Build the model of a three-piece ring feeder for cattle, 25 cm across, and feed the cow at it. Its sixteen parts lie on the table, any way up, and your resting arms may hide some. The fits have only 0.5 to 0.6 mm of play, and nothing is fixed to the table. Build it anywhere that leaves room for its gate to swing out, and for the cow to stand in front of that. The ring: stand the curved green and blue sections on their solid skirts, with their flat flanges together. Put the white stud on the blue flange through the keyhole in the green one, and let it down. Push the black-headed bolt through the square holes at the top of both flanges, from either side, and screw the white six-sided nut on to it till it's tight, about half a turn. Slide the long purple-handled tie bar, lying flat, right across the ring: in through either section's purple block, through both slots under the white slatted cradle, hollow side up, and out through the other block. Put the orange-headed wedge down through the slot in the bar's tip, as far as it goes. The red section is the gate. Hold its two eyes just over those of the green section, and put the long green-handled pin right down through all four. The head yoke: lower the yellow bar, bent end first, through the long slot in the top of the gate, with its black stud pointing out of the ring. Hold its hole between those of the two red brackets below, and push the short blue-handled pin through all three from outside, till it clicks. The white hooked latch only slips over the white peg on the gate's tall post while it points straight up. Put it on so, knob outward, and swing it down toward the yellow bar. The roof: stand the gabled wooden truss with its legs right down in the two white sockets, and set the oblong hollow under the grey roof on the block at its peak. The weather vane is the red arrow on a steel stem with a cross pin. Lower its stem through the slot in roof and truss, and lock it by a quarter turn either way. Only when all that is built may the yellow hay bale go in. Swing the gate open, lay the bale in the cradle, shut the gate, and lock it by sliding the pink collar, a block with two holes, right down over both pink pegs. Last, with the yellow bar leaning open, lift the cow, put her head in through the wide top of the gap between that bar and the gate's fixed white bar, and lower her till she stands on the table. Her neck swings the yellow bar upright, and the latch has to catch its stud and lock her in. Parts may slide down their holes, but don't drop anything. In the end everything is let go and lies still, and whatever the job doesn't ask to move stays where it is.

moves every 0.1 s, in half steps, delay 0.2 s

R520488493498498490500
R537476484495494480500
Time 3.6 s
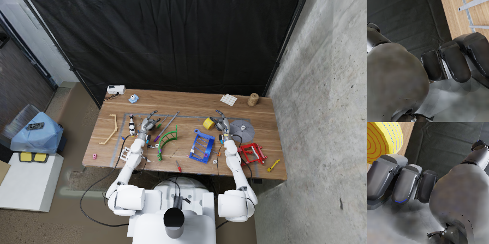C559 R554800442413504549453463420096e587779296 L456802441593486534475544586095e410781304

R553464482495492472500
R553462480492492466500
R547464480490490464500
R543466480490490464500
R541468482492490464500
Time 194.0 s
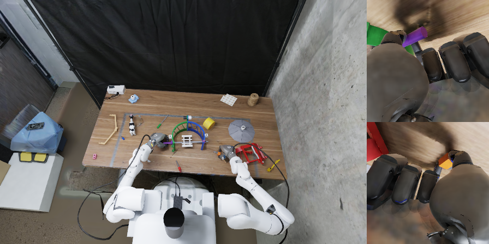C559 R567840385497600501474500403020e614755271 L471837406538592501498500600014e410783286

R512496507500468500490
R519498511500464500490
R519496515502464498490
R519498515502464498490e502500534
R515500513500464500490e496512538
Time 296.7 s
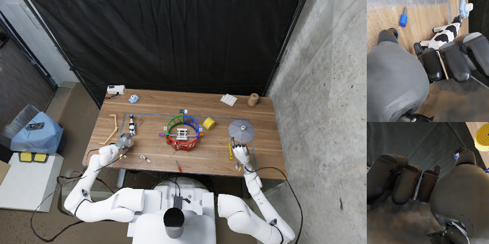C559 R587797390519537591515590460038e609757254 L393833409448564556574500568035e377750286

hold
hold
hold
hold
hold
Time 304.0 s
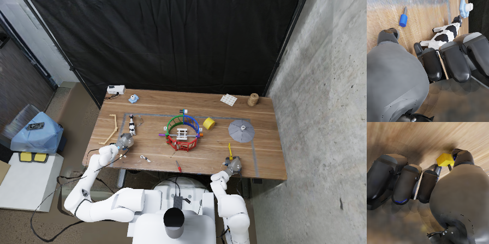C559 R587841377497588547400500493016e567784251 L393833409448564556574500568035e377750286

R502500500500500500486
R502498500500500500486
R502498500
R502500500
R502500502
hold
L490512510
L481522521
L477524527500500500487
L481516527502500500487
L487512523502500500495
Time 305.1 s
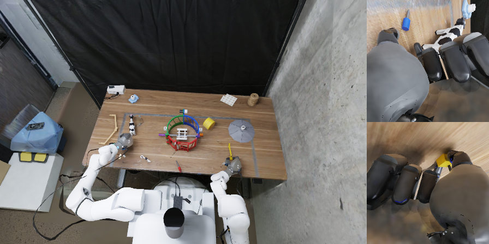C559 R587841377497588547400500493016e566784251 L390837411448564556574500567030e378752288

L491512516
L491510514
L491508512
L495506512
L494506510
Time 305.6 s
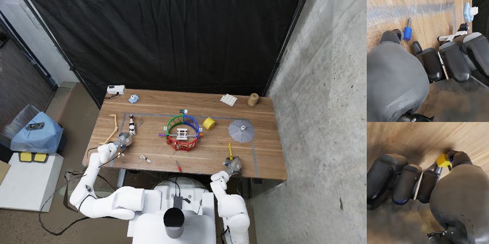C559 R588841377497588547400500493016e566784251 L387840415448564557574500567024e380754292

L494508510
L494508510
L498504508500500500477
L500500504500500500477
L500500500500500500493
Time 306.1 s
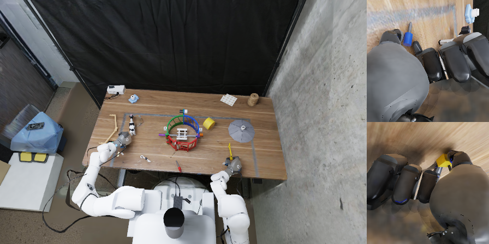C559 R588841377497588547400500493016e566784251 L385841417448564557574500567010e380755294

L500502500500500500493
L500502500500500500493
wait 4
R498468504 L510474496
R496438508 L520450493
R493420524504492492490 L537452484502506498493
R488422535503484484490 L553472476504510498493
R484428537501482482490 L563486467502510496493
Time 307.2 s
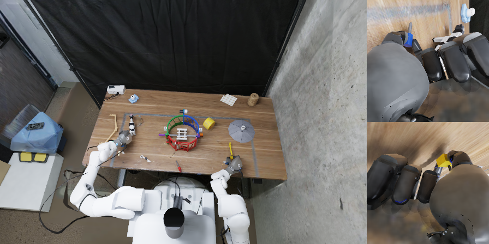C559 R587833378498589546400502491016e569784252 L390834416450564558575498567010e379753292

R487452525502488490490 L539492476500506498493
R489456525502488490490 L539492480504508496493
R489452527501484484490 L551490478506510494493
R486438537503480480490 L567492469506514492493
R485442533501480482490 L569494467506516492493
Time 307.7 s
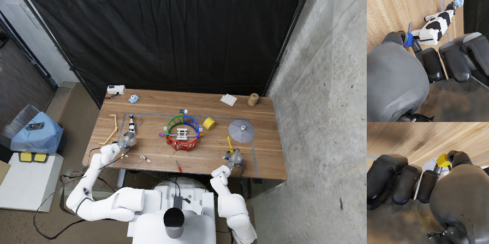C559 R585820385503589546403514479016e579782258 L403831411457564564579493560010e378751286

R485444531501480482490 L571494467506516490493
R487444531501480480490e545482532 L569492469508516490493
R485450531501480480490e543478532 L569492469508518490493
R483456527501480482490 L569492469508518490493e497496488
R487454527501480482490 L569494469507518488493
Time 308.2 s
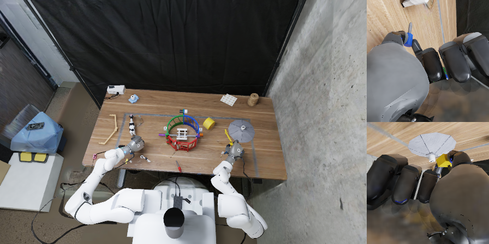C559 R582808393510588547412530463016e592777267 L420829404473562573586482547010e378752282

R487452525501480482490 L569496467508520490493
R483452523501480480490 L569496469508518490493
R481454521501480480490 L571494469507518488493
R479460519501480482490 L573492469507520488493
R479460519501480482490 L571492471507520488493
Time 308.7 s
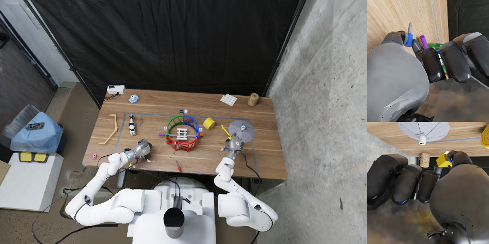C559 R579798398516586549426543449016e603768275 L437827397491558581590471531010e379753279

R477460519501480480490 L569488475509518488493
R475460517501480480490 L569490475509516488493
R473462515501480482490e525466521 L569490475507518488493
R473462513501480482490e521470515 L569490475507518488493e509514512
R470470509499480482490 L567490477508516490493
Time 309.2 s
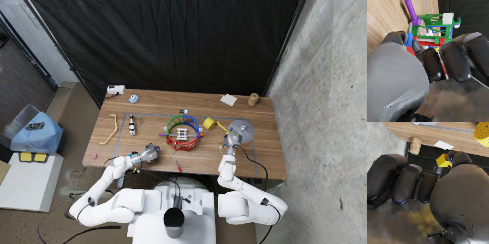C559 R574788403522582552443554438016e612758282 L454825389511552585591460513010e381758279

R470470509501480482490 L569492475508516492493
R468466511501480482490 L571490475508514490493
R466468510501480480490 L571486475508514490493
R462466508501478480490e510480500 L573488475506514490493e511516514
R466474506499480482490e506490492 L563488479506510492493e509510518
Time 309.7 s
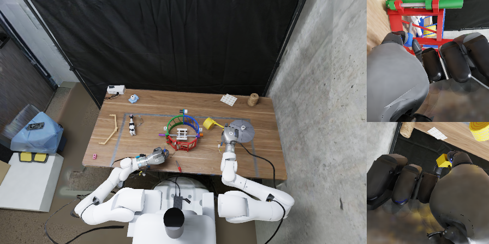C559 R567781406526579556464562430016e617749286 L471823383527545585588452498010e385763281

R468474505499480480490 L563490481504510494493
R462468508501476474490 L567492481504510496493
R472472505501484484490 L546492488502506496493
R470472505501482484490 L534502500
R458468506501476478490e510470500 L535512510
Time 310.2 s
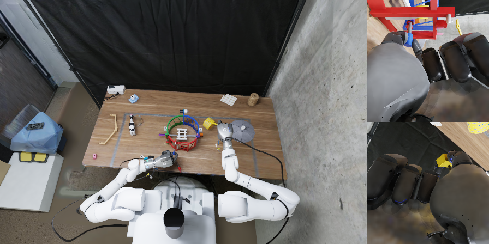C559 R559775407529574560488565425016e620742287 L486821378536540584584448489010e388767283

R450456508503472472490e510466502 L526510507
R454456508501472472490 L510502504e499498514
R454458508501472472490 Le493492512
R452448510505472474490e506468510
R450452510503472474490
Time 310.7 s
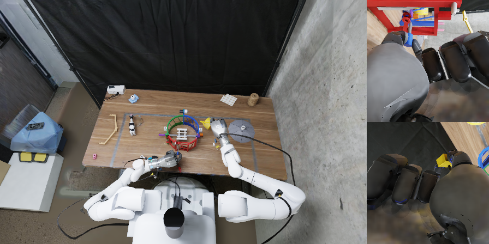C559 R548768409530569566521563425016e622734289 L491822379536540584584447489010e390769285

R454454512503472472490 L496500502
R455450514503472472490
R453448514503472474490e493522522
R451446514505472474490e487542533
R451444516505472476490
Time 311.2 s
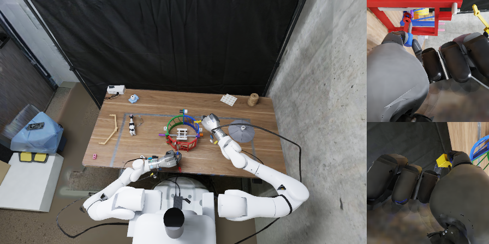C559 R535760410528562573554553434016e622730295 L490822379536540584584447489010e389768286

R447444514505472476490 Le492492510
R442448511503472474490 Le492492510
R434462499503472474490e468522584
R430470493503470474490e464516584
R433496477501470474490
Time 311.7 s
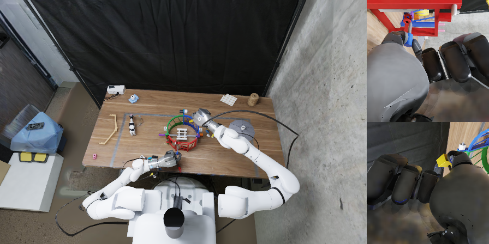C559 R522750412524555580579537451016e618736307 L490822379536540584584448489010e389768287

R441514469503472474490
R461516478501482486490
R471528473499482486490
R474542463499478480490
R476538465499482484490
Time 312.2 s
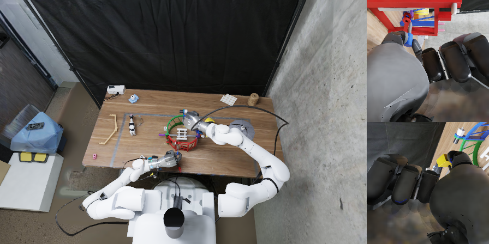C559 R511753406517551584593521468016e612738319 L490822379536540584584447489010e389768287

R478540465501482486490
R478550459501480482490 Le494494510
R478550457499482484490 Le494492510
R478542465499486488490
R483538471500488490490
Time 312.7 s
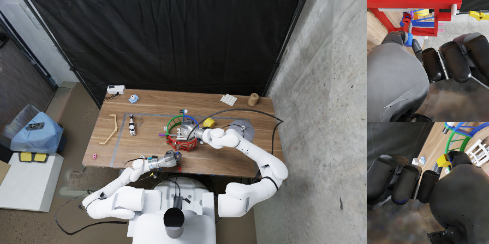C559 R507765397512549587598506483016e611738321 L490822379536540584584447489010e388767288

R485536473498490492490
R487532477498492494490
R489520484500494496490
R491518488
R492518490
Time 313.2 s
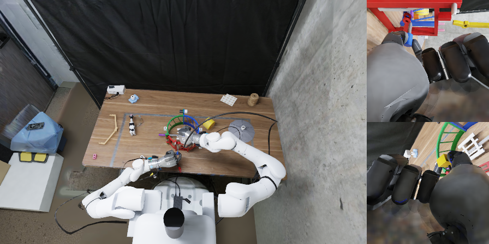C559 R505772393509548587599499490016e610740321 L490822379536540584584447489010e388767288

R494520490
R494518490
R494518492
R494518492
R494516492
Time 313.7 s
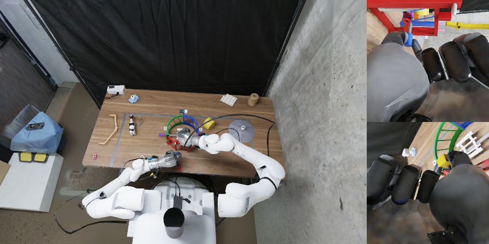C559 R504775392509548587600499490016e610742321 L490822379536540584584447489010e388766288

R496510492 Le496494508
R496504494 Le496494508
R496502496
R496502496
R496502496
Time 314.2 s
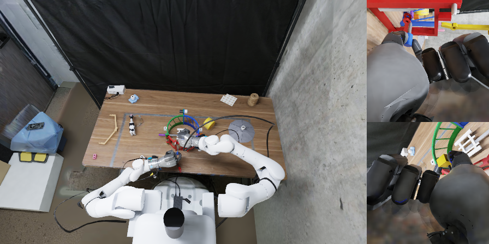C559 R504777392509548587600499490016e610743320 L490822379536540584584447489010e387766289

R496502496
R496500496
hold
hold
hold
hold
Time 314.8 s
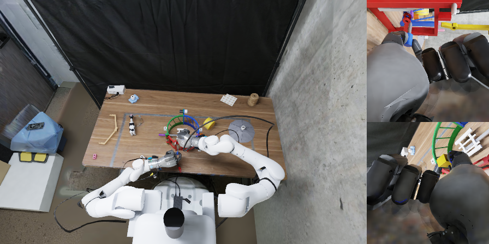C559 R503777391509548587600499491016e609743320 L490822379536540584584447489010e387766289

R500504500498502502490
R500510502496504504490
R500514502
R502514504
R502514502
R502514500
R502512498
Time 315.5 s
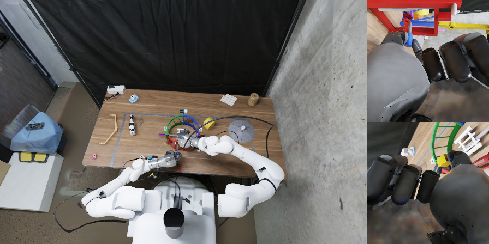C559 R503779392509549587599501489016e609744319 L490822379536540584584447489010e387766289

R502506500
hold
hold
R502512502
R500524502500502498490
R500532498
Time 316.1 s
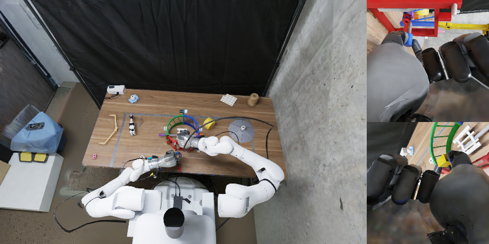C559 R503781392509549586599501489016e609746318 L490822379536540584584447489010e387766289

R500530498498502500490
R498530498
R496528500500504500490
R496518498
R492512498
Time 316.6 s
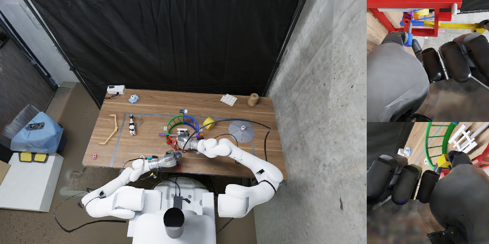C559 R503788392511550586599500487016e608748317 L490822379536540584584447489010e387766289

R488510503
R486512501
R490508500
R490506502
R490508502
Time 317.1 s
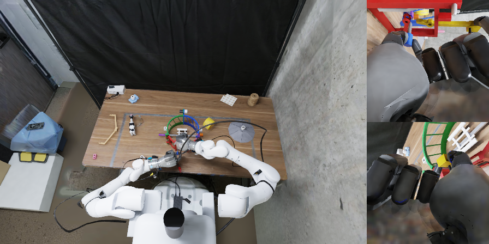C559 R500791392512550586599500487016e606751317 L490822379536540584584447489010e387766289

R490510502
R492508502
R496504500
hold
hold
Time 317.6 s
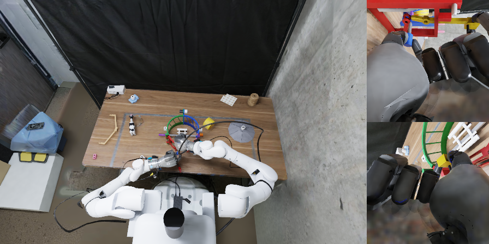C559 R498793392511550586599500487016e605753318 L490822379536540584584447489010e387766289

hold
R500504502
R498510500
R498512498
R498514498
R498514500
R498512498
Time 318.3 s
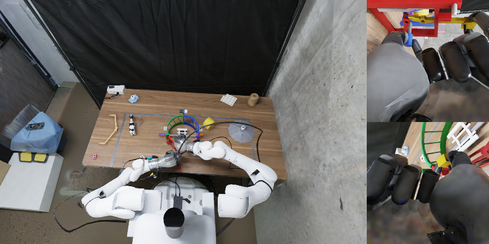C559 R498795392512549586599500486016e604754317 L490822379536540584584447489010e387766289

R500506498
hold
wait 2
R504506500500500504490
R506514498500500510490
R512518497501502512490
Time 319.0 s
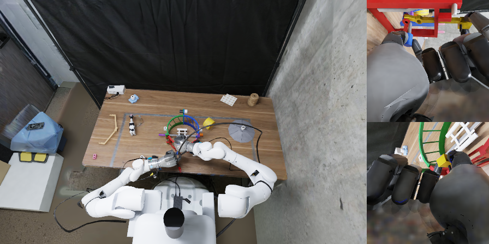C559 R498796392511550586599501487016e605754315 L490822379536540584584447489010e387766289

R516518495501500514490
R516516497501500514490
R518518499501500514490
R518518501501498514490
R520518503501498512490
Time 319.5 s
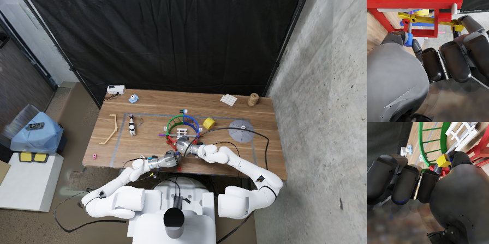C559 R500800391504549587598514488016e610753307 L490822379536540584584447489010e387766289

R514512503500498506490
R512510505500498504490
R510508510502496506490
R512510509500496506490
R515508511500494504490
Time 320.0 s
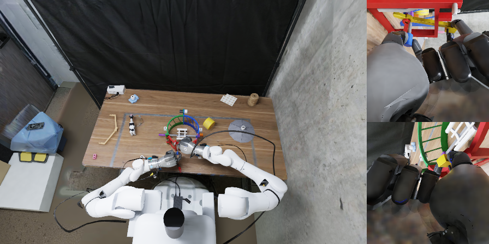C559 R503803392497549587597522491016e613751303 L490822379536540584584447489010e387766289

R513504515500492502490
R511504514
R508502508
hold
hold
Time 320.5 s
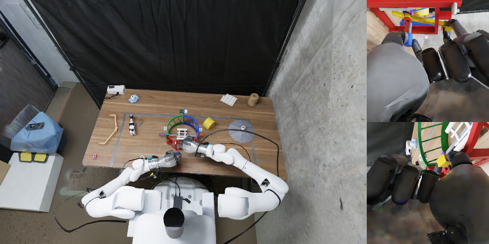C559 R505804394492549587597524495016e614750302 L490822379536540584584447489010e387766289

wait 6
L510506506500498504493
R500500502 L518512509500496508493
L518506505
L516504503500500502493
R500500502 L516508505500500504493
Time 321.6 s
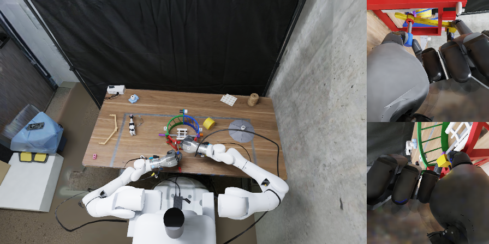C559 R505804394492549587597524496016e614750302 L492824380533541585586450491010e388767290

L516510505500498504493
L512506503
L514504501500500502493
L514506503500500504493
R500498500 L514506505500498506493
